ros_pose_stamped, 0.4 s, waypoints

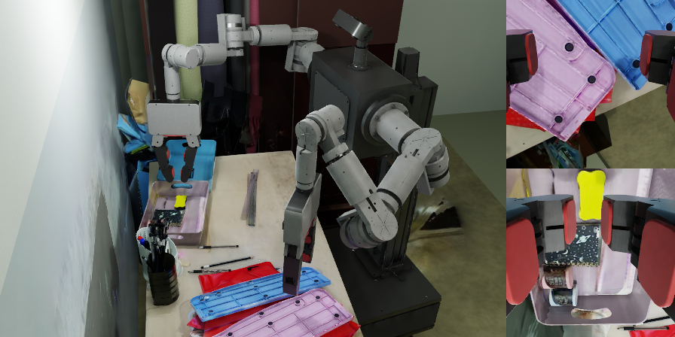R 568 -196 119, 5 13 -99, -93 38 1, 45. L 383 431 172, 0 -1 -100, -69 -72 1, 106. Camera 874 1408 1261, -29 -77 -56, -94 35 0
right_pose: {position: {x: 0.5682, y: -0.1962, z: 0.1194}, orientation: {x: -0.556, y: 0.828, z: 0.042, w: 0.058}}
right_gripper: {position: 0.0448}
left_pose: {position: {x: 0.3828, y: 0.4306, z: 0.1716}, orientation: {x: 0.928, y: -0.371, z: 0.001, w: 0.006}}
left_gripper: {position: 0.1060}

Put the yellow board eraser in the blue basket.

right_pose: {position: {x: 0.5701, y: -0.1872, z: 0.0906}, orientation: {x: -0.558, y: 0.827, z: 0.040, w: 0.061}}
right_gripper: {position: 0.0739}
left_pose: {position: {x: 0.3828, y: 0.4304, z: 0.1716}, orientation: {x: 0.928, y: -0.372, z: 0.001, w: 0.006}}
